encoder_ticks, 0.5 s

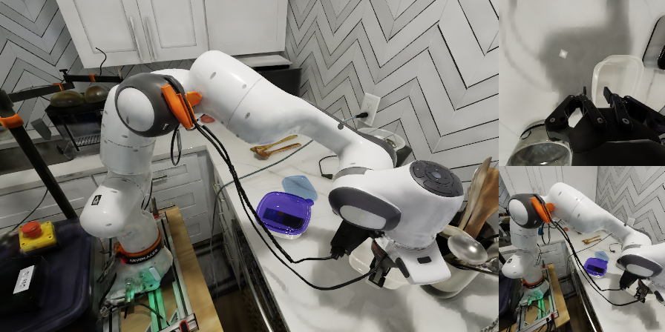R joints -25 22 -21 -100 22 124 10, 511 -429 57, 16 9 -98, 91 38 18, 45. Camera 107 -560 593, 36 73 -58, 89 -46 -2
1764,2300,1813,908,2297,3460,2163,45

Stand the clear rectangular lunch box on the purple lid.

1766,2292,1816,886,2301,3490,2159,46
